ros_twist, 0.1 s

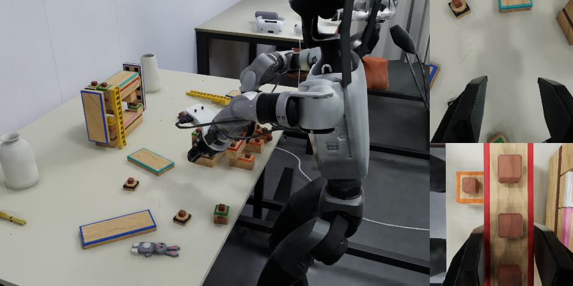R 221 -3 59, 0 50 -87, 100 0 0, 31. L 254 229 131, 57 -29 -77, -44 -90 1, 42. Camera -87 1000 638, 31 -81 -49, -93 -36 0

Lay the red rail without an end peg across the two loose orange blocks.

right_twist: {linear: {x: 0.001, y: 0.002, z: -0.009}, angular: {x: 0.00, y: 0.00, z: 0.00}}
right_gripper: {position: 0.000}
left_twist: {linear: {x: 0.000, y: 0.000, z: 0.000}, angular: {x: 0.00, y: 0.00, z: 0.00}}
left_gripper: {position: 0.041}
